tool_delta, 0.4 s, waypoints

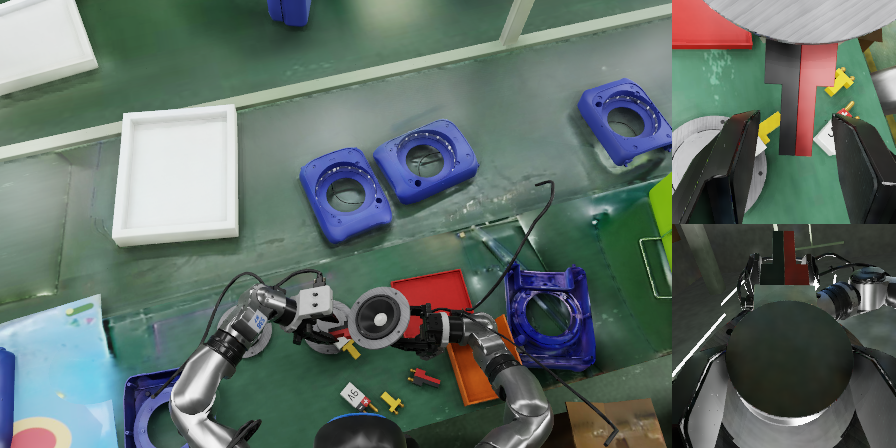R 96 979 242, -100 -6 2, -1 -21 -98, 52. L -9 992 240, 76 64 -14, 0 -21 -98, 35. Camera 1167, 0 91 42, 100 0 0

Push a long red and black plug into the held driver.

R500500500500500500459 L498494464506495506501
